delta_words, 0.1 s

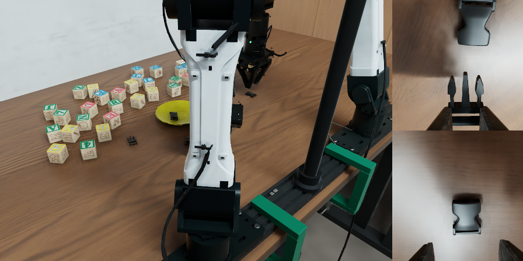R 165 411 852, 2 100 -1, 70 0 72, 38. L 42 414 546, -1 100 -3, 99 1 -14, 18. Camera 456, 0 56 83, 100 0 0

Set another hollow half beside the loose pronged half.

R right 1 down 11 away 1 cw 1 close 1 L right 1 down 6 near 7 tipnear 1 cw 4 close 18
